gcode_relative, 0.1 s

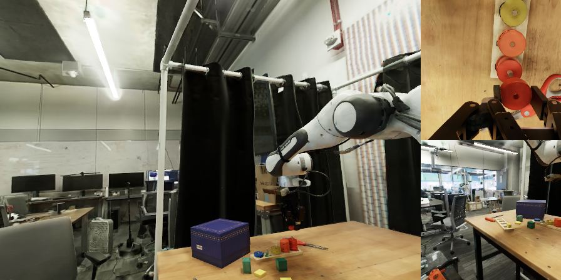R 672 -185 105, 0 1 -100, 100 -10 -1, 36. Camera -44 499 369, 91 -40 14, -40 -92 -5

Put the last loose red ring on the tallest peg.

G91 G1 X0.3 Y2.3 Z-3.6 A0.0 B0.0 C0.0 S0.0
